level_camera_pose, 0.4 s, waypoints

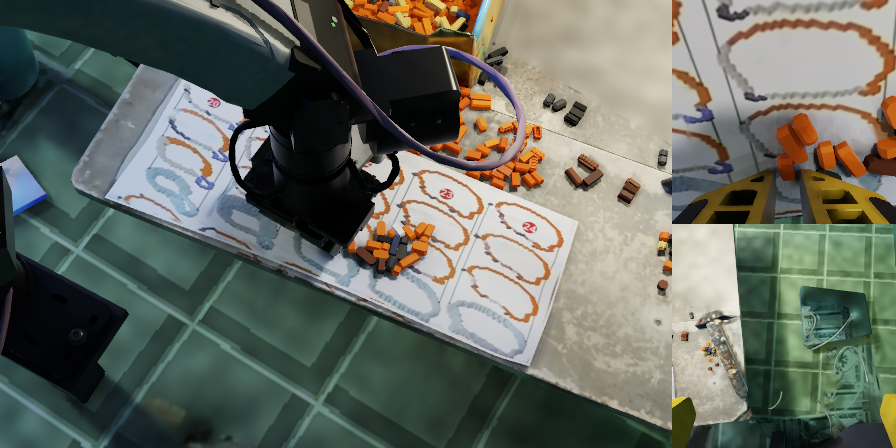R 428 401 203, 23 87 44, 88 1 -47, 94. L -21 698 322, -1 100 0, 85 0 -53, 12. Camera 717, 0 91 42, 100 0 0
R607600301523587544588501453094 L495674331499600500585500447012

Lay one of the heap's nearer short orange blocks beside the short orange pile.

L494675331499600500586501449012
